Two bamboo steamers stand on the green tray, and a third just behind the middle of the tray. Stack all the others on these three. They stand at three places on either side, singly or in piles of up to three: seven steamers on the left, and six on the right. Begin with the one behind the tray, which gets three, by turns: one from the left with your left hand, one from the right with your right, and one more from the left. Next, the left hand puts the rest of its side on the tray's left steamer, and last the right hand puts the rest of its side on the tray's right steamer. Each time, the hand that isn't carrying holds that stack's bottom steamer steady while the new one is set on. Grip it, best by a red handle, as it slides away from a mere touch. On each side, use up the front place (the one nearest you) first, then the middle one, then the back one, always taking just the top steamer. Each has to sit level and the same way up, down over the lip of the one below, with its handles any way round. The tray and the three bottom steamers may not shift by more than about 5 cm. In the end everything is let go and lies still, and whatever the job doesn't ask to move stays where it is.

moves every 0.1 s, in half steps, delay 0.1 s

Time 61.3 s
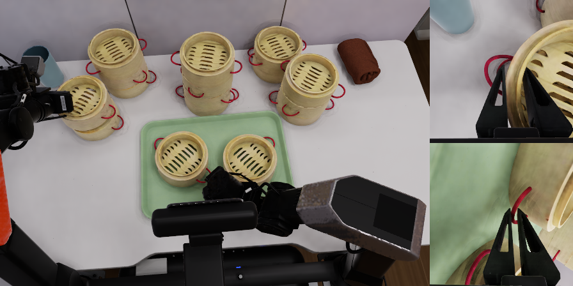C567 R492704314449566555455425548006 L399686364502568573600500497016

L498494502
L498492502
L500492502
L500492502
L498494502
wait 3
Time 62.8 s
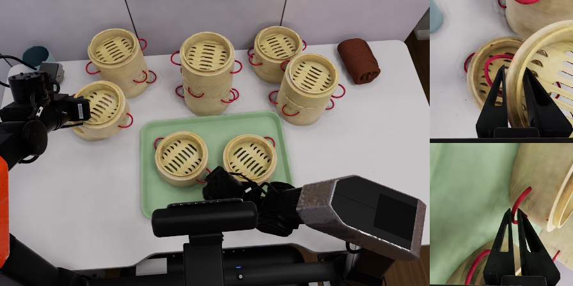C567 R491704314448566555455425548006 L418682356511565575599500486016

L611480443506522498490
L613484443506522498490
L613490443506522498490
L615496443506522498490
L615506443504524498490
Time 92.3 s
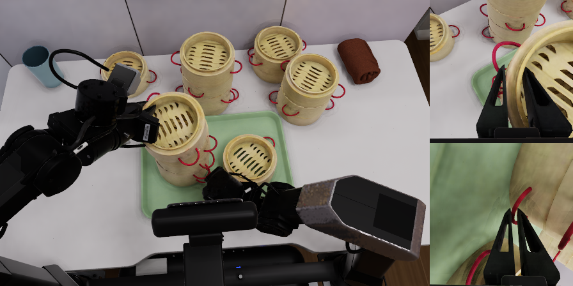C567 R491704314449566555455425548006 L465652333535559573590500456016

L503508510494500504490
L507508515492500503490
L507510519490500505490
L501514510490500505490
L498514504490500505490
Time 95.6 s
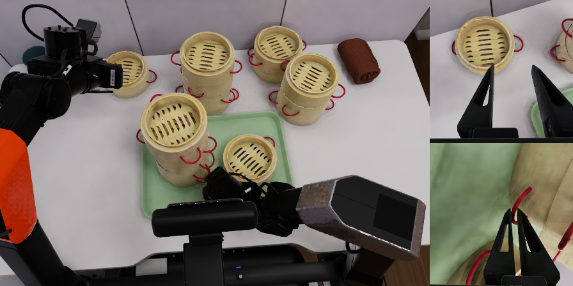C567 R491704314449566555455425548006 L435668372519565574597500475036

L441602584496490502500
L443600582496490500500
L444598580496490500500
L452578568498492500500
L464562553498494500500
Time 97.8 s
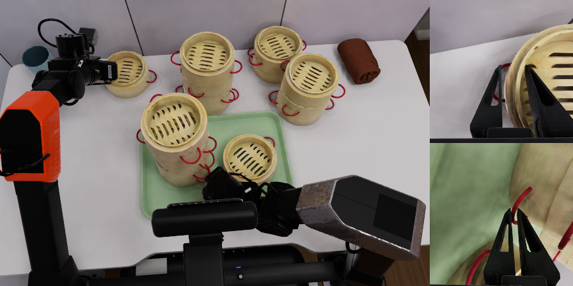C567 R491704314449566555455425548006 L419702399511566574599500485019

L502506498498500500486
L502488498498500500486
L502472498500500500486
L502462500
L502454504
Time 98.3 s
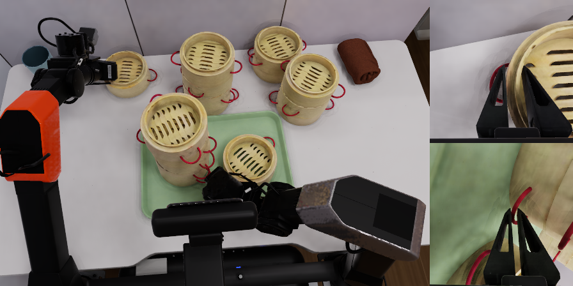C567 R491704314449566555455425548006 L419701398511568572599500485016

L502462504
L502476504
L502490502
L502492502
L502492502
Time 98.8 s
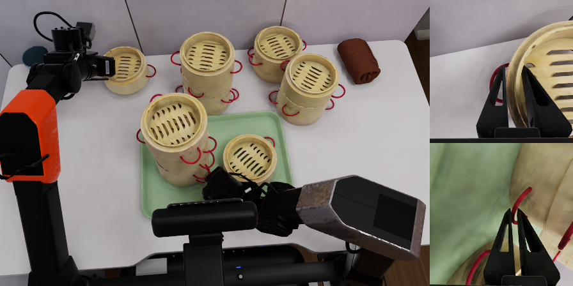C567 R491704314449566555455425548006 L419697398511567573599500485016

L502492502
L502494502
L502494502
L502496500
hold
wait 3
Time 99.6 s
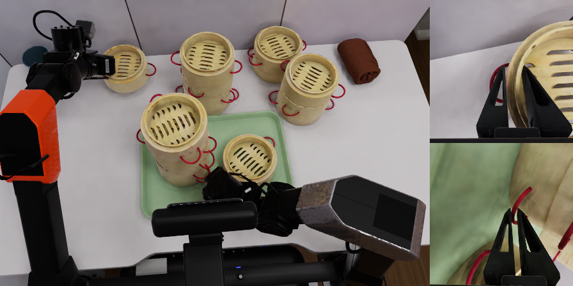C567 R491704314449566555455425548006 L419696399512566574599500485016

hold
L501472484500502500490
L505440468
L508402450502506500490
L511374443508508499490
L513366437508510499490
L513366433508508499490
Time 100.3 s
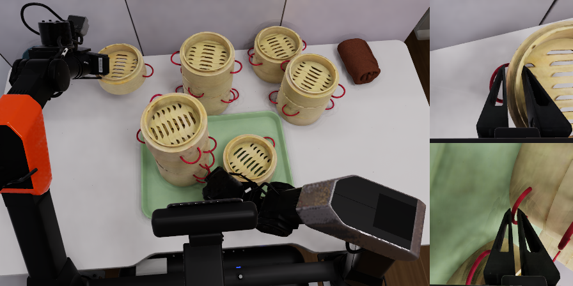C567 R491704314449566555455425548006 L421681389514568572598500481016

L518374429508508499490
L522378427508510499490
L528382422508510499490
L530384422508510499490
L539392417508512499490
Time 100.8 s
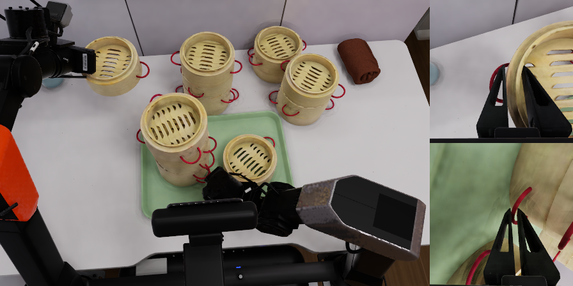C567 R491704314449566555455425548006 L427653369521565573596500473016

L543398415508512497490
L555412410506512496490
L563420409506510498490
L579440410506512498490
L589456411508514497490
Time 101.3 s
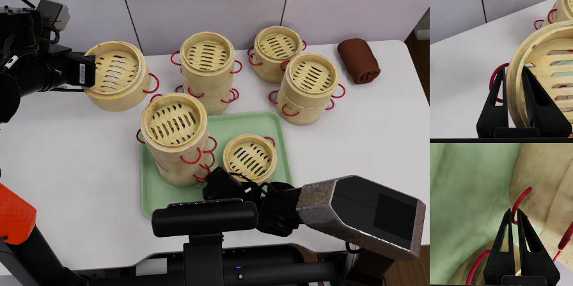C567 R491704314449566555455425548006 L440634349528562574594500465016

L601482416506514498490
L607500418504514498490
L597512435502514498490
L580520452500512498490
L544526475
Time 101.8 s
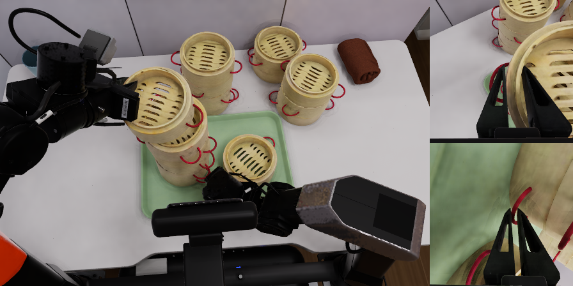C567 R491704314449566555455425548006 L462634334535559573590500457016

L517536491
L500532500
L498522502
L501512508498498502490
L503510512496498504490
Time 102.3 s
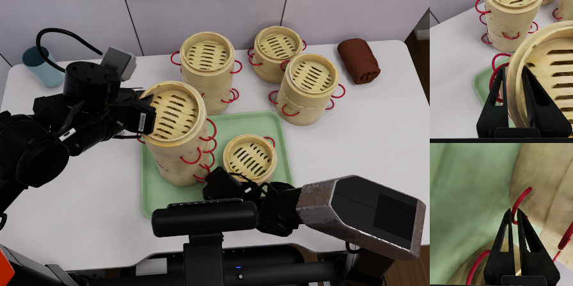C567 R491704314449566555455425548006 L465640332536559572589500455016

L505510516492498503490
L505516516488500505490
L501516512488498505490
L500518506489498507490
L500514504494498504490
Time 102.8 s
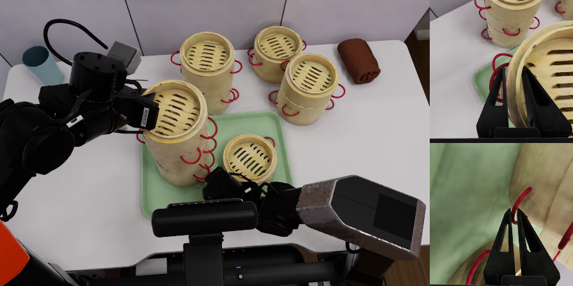C567 R491704314449566555455425548006 L466641334534565568589500455016

L500510504
L498508502
L498508502
L498508502
L498508504
L498508502
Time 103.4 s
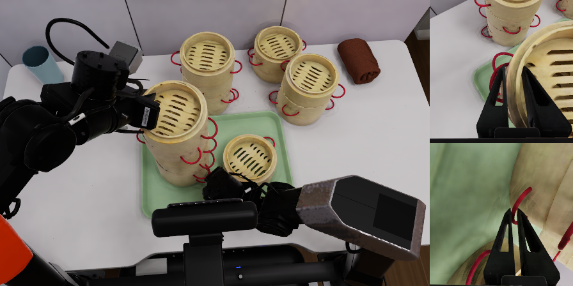C567 R491704314449566555455425548006 L466642334534565568590500456016

L498506502
L500506502
L500504502
L500504502
L500504502
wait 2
L500500502498500502522
L500496502498500502522
L493478487502500498517
L486458469506502496500
R500498500500500500516 L481442456510502495500
R500496500500500500516 L482428452513502491500
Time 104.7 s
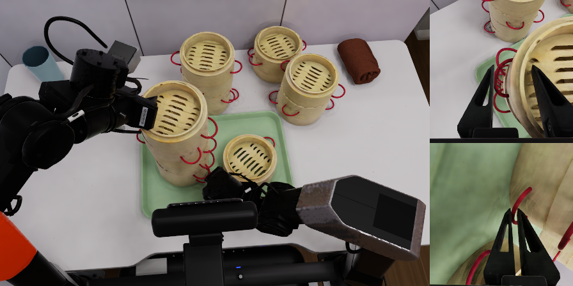C567 R492704314449566555455425548008 L463639332532566568590501457035

R502494498502500500512 L466440449512504495500
R504490498 L448456450512506501500
R513476487 L435498437513510515484
R520464477 L428528426516514523484
R525450484497506508500 L451562414516518531490
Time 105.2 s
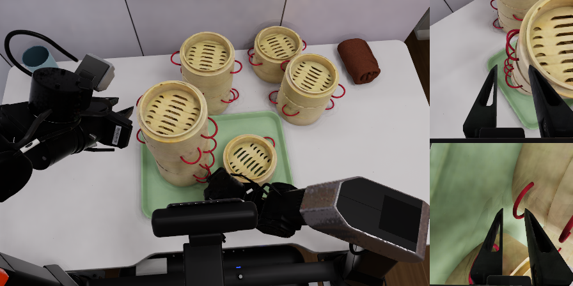C567 R493703312450567555454426548020 L454637323530564571587511452025

R530442496495514514500 L477574412518520531500
R540428521492528523516 L513588417517526533500
R549414540489540533516 L530598426517528535500
R560408555487548537509 L549600434515528537500
R566408557485548539500 L559602440513528539500
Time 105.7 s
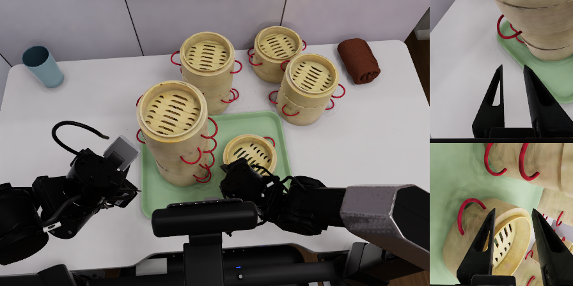C567 R505688317454564561484426565035 L454661306519562576568548445020

R571416564485548539500 L574602452513528541500
R577422566485550539500 L580604458513526543500
R583432571485550537500 L591600467513526543500
R586440575485548537500 L596598474512526545500
R592450580485550537500 L606592484512524545500
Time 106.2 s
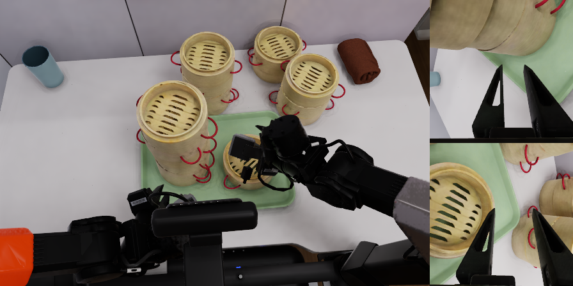C567 R521674331461561569532439573035 L470681299513558580540571442020

R594458582485550535500 L611588491512524547500
R596470584483550535500 L620572504513522543500
R597478588483550535500 L623562512513522541500
R597496590481548533500 L603544516512516531500
R597504590479548532500 L581532514508512523500
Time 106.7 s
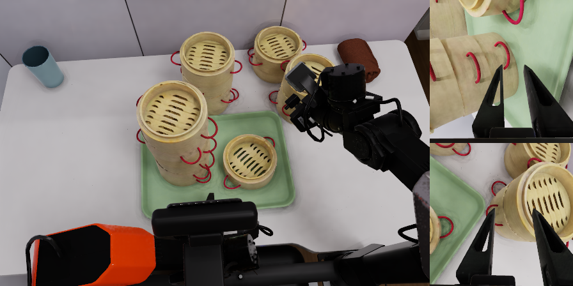C567 R547664353473560575580470552035 L497699301506552585497586448020

R595516590480548530500 L546514506503506512500
R593524590480546530500 L522502500
R575530572482536525500 L508492497
R558532559484528519500 L506488496
R528522532491514509500 L506488496
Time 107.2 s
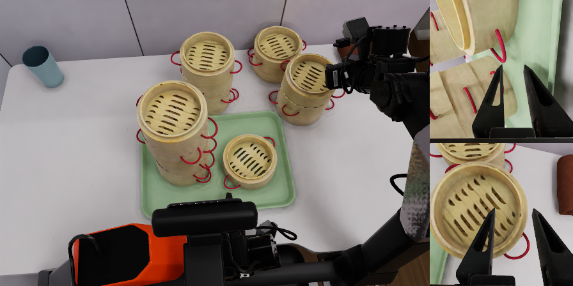C567 R567667370485566574597498522035 L502702302505551586489586450020

R509514515496504502500 L506488498
R500506502 L504490498
R500500500 L504492498
L502496498
hold
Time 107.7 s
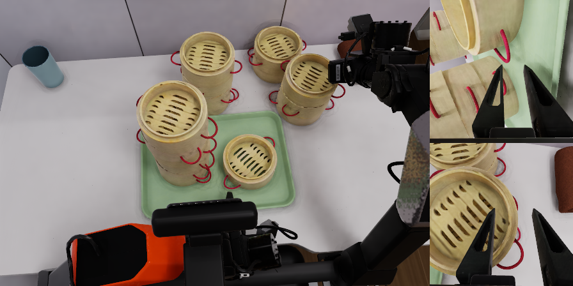C567 R569669372485567573598500520035 L502701302506551586491586450020

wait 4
R497524510 L501504510
R495550518 L502510522500502500500
R492566521 L500514528
R490572519 L493518532
R495546514 L496518530
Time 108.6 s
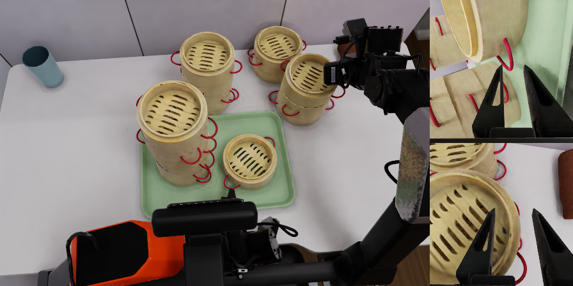C567 R568675376485566574598499520035 L504702304508550586491586451020

R498522504 L496518528
R500508500498500500465 L497514518500500502481
R500504500500500500465 L495510508500500502481
R500504500500500500478 L496506502500500502493
R500504500498500500485 L496504500
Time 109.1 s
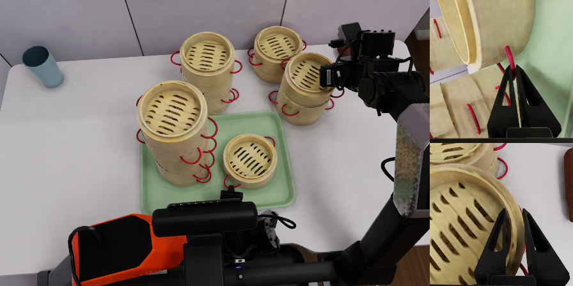C567 R567679377485566574598500520016 L504703308508550586491587451004

R500488500498500500485 L496504500
R500472498498500500486 L496504502
R500464500 L496504502
R500456504 L496504502
R500466504 L496504502
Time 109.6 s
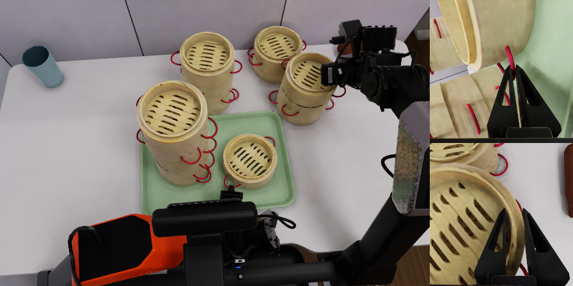C567 R567676376485569571598500520016 L504703308508550586491587451004

R498482504 L496504500
R498492502 L498504500
R498492502
R498492502
R498492502
R500494502
R500494502
R500494502
R500496500
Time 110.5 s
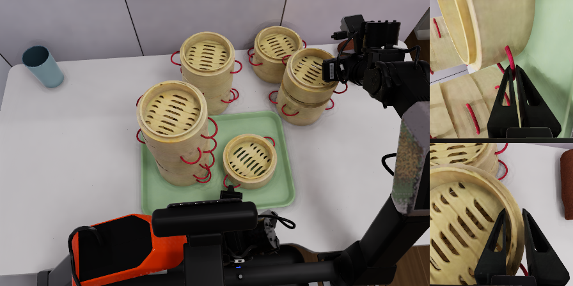C567 R567674377485568572598500520016 L504703308508550587491587451004

hold
hold
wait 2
R480494476502498500490
R459488455504494502490
R436482425506488502490
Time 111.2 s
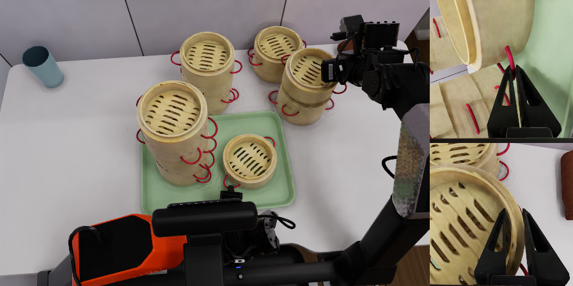C567 R565673374484567572598500521016 L504704308508550587491587451004

R429478410508488503490
R424484402510488503490
R426492402510488503490
R428506402508488503490
R427514404508488503490
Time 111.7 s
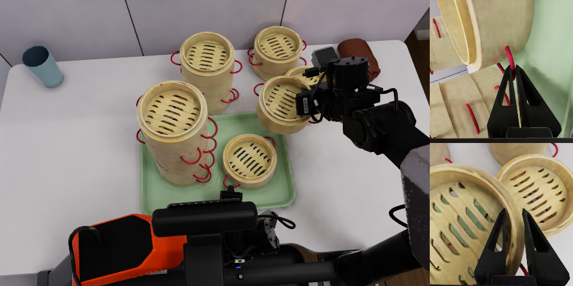C567 R545674352476564573595500531016 L504704308508550586491587451004

R429526406508488503490
R433536408508486503490
R446536423506488502490
R459532439504492502490
R478516468
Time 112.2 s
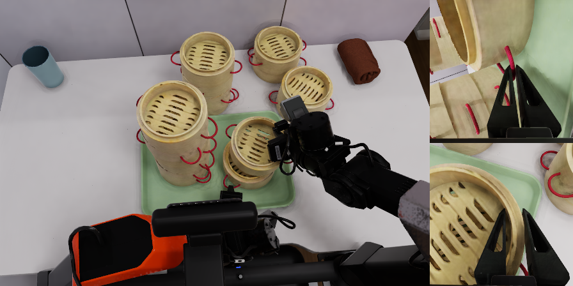C567 R530682333469560574592500539016 L503704308508550586491587451004

R491506487
hold
hold
hold
R502514504
R502528504
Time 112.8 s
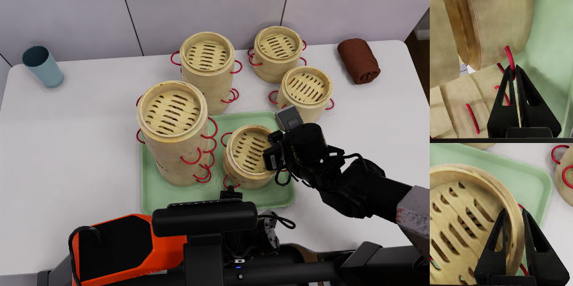C567 R529682331467559574591500540016 L503704308508550586491587451004

R500534504
R500534504
R497524508494500496490
R495516514492500495490
R493514513489500493490
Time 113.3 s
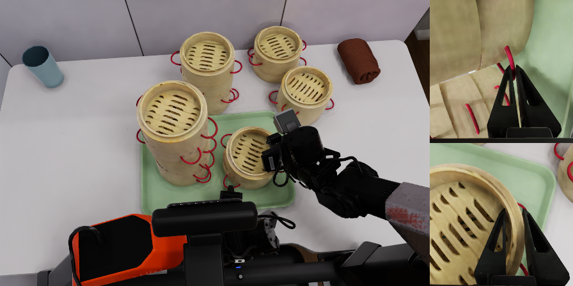C567 R529687333468560574592500540016 L503704308508550586491587451004

R493516513487500493490
R496516506488498495490
R500518500488500495490
R502514498492500495490
R502510498
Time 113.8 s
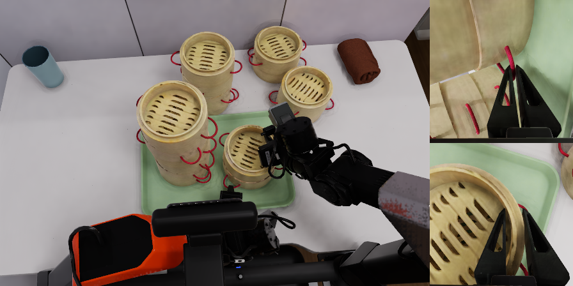C567 R528689334470566569592500540016 L503704308508550586491587451004

R502510498
R502510498
R502508498
R502508498
R502508498
R500506500
R500504500
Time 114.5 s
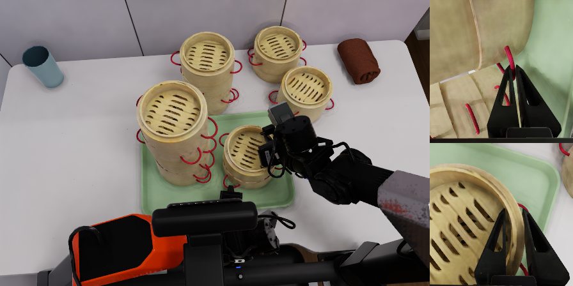C567 R528689334470566569592500540016 L503704308508550586491587451004

hold
R500500500498500500521
R500498500498500500521
R503474492500500500517
R505452484
R511436487
R514422497506502504500
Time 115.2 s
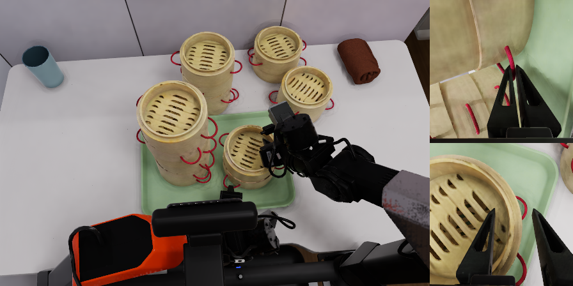C567 R529687332472570566592499540035 L503704308508550586491587451004

R539442533506506504500
R563464565506510504500
R583482587504516502500
R585494593502516502500
R587502597500516502500
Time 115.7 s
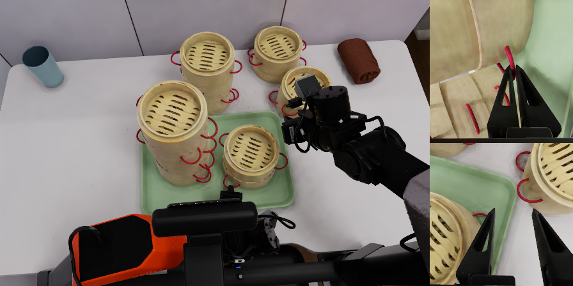C567 R545677346476567570594500533035 L503704308508550586491587451004

R587508597500514500500
R585512597500514500500
R585516595498514500500
R566516577498512500500
R551516562498510500500
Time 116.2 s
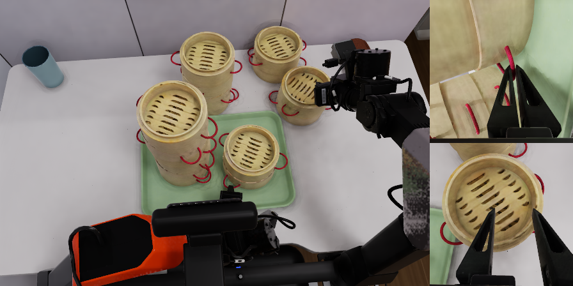C567 R566679368484567573598499521035 L503704308508550586491587451004

R523510534
R507504515
hold
R496492500
R498490500
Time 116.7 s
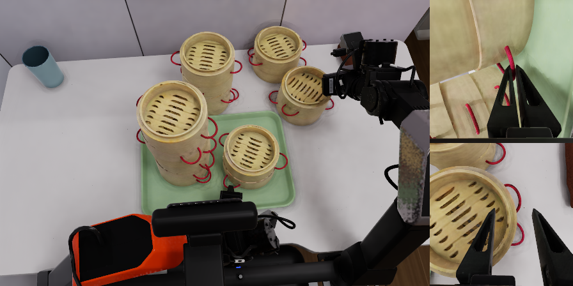C567 R569682372486568572598500520035 L503704308508550586491587451004

R496490500
R496492500
R498492500
R500496500
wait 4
R497524508
R495548518
